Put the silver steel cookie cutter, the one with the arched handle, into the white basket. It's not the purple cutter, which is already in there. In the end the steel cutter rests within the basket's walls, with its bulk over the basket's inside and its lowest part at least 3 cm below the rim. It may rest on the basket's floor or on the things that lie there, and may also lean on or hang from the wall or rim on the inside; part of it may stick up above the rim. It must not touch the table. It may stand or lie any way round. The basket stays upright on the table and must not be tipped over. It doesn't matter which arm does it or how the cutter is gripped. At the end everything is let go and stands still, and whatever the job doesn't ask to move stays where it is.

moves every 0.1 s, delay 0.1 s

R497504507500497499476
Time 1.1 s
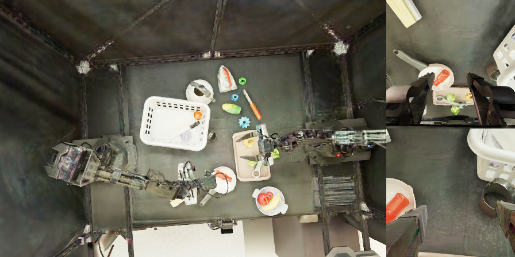C584 R545750257414549485480495598053 L505763230534593511481495598052

R494508513500495499476
R487515531500489498486
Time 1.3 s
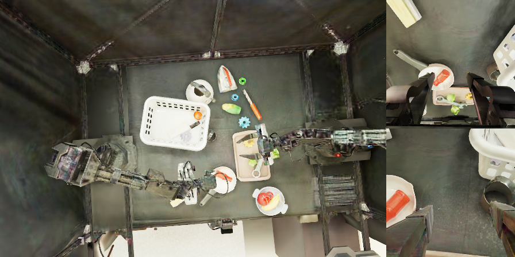C584 R545752258415551483477495597037 L505763230534593511481495598052

R480518542500484498500
R473526553500480497500
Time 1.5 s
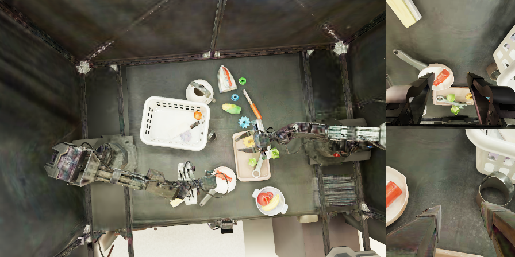C584 R542757266419553475468495595029 L505763230534593511481495598052

R469532555499477496500
R470532537499479496500
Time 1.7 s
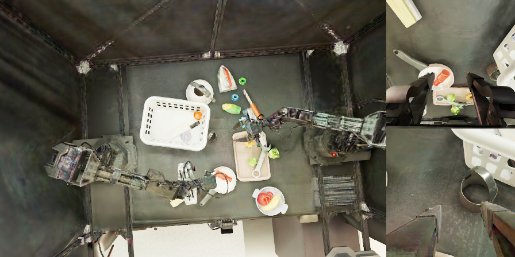C584 R539761273423555467459497591029 L505763230534593511481495598052

R473529521500483497500
R479517505500489499500
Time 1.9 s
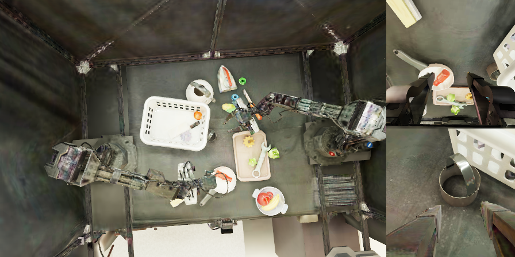C584 R534769280429557458448499586029 L505763230534593511481495598052

R484508499500493501500
R490499498500497502500
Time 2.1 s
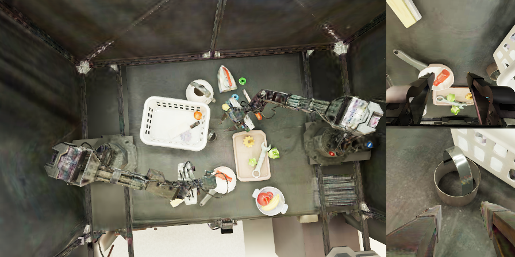C584 R532773281433558453443501582029 L505763230534593511481495598052

R493494498
R494491499
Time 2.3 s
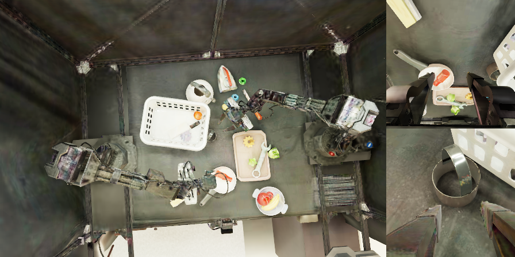C584 R531774281434558453442501582029 L505763230534593511481495598052

R494491499
R494491499
R494491499
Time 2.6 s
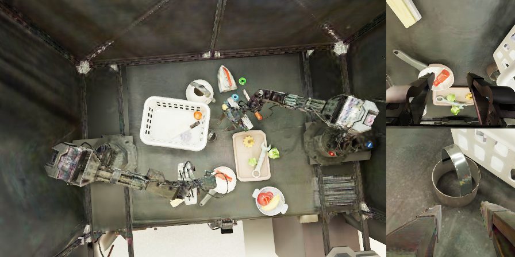C584 R531774281434558453442501581029 L504763230534593511481495598052

R495492499
R497494498
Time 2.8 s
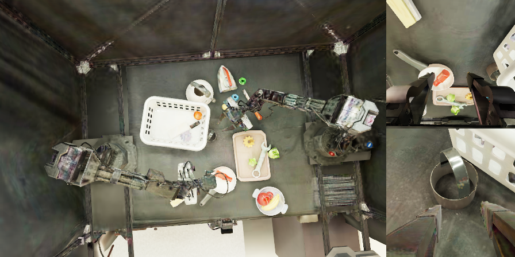C584 R530774281434558452442500581029 L504763230534593511481495598052

R498495499
R499496499
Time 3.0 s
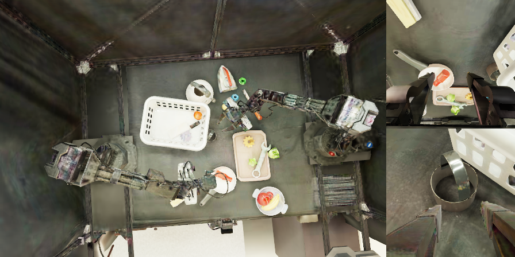C584 R530773280434557452442500581029 L504763230534593511481495598052

R499497500
R499498500
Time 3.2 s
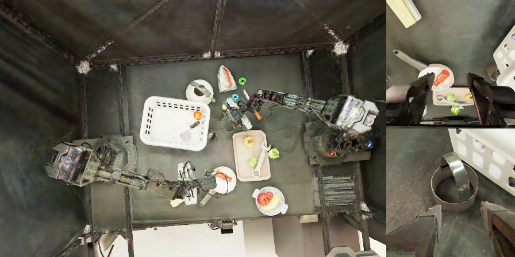C584 R530773280433557452442500581029 L504763230534593511481495598052

R499498500
hold
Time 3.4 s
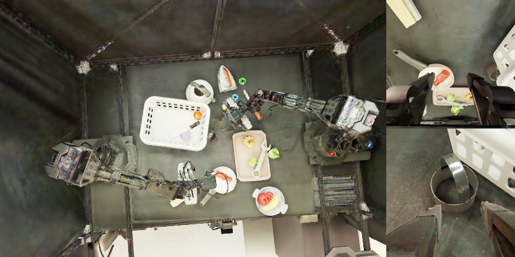C584 R529773280433557452442500581029 L504763230534593511481495598052

hold
hold
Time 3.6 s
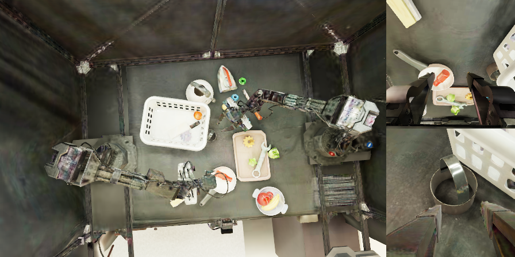C584 R529772280433557452442499581029 L504763230534593511481495598052

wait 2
R498503498
R495506495
R486512490
R480519485
